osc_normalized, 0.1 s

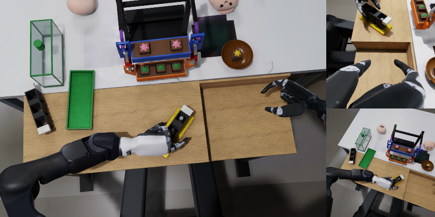R 426 -279 171, -5 74 -67, 100 5 -2, 40, tips -4 91 169, -5 149 186, -15 93 120, -33 96 122, -55 97 120. L 377 -16 67, 69 -53 -49, -54 -83 13, 73, tips -2 95 161, -2 190 162, 8 104 106, 27 105 107, 46 109 109. Camera 223 20 1014, 23 -2 -97, -7 -100 0

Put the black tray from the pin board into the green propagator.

[0.000, 0.000, 0.000, 0.000, 0.000, 0.000, -0.06, 0.000, 0.000, 0.000, 0.000, 0.000, 0.000, 0.000, 0.000, 0.000, 0.000, 0.000, 0.000, 0.000, 0.000, 0.000, 0.006, -0.005, -0.012, 0.000, 0.000, 0.000, -0.75, 0.000, 0.000, 0.000, 0.000, 0.000, 0.000, 0.000, 0.000, 0.000, 0.000, 0.000, 0.000, 0.000, 0.000, 0.000]
